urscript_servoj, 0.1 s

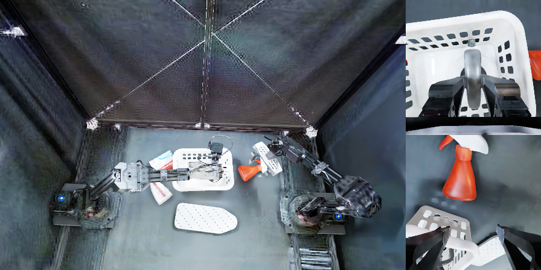R joints -53 -15 36 23 67 88, 163 -242 145, -18 30 -94, -86 -51 0, 62. L joints 10 36 -27 24 76 -82, 165 -49 116, 41 -3 -91, -8 -100 0, 18. Camera -222 23 1245, 44 -2 -90, 3 -100 3
servoj([-0.9219, -0.2653, 0.6338, 0.3950, 1.1734, 1.5443]) # right
rq_move(0) # right
servoj([0.1749, 0.6295, -0.4681, 0.4136, 1.3242, -1.4330]) # left
rq_move(181) # left

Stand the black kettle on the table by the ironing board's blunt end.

servoj([0.1767, 0.6303, -0.4615, 0.4098, 1.3214, -1.4331]) # left
rq_move(255) # left
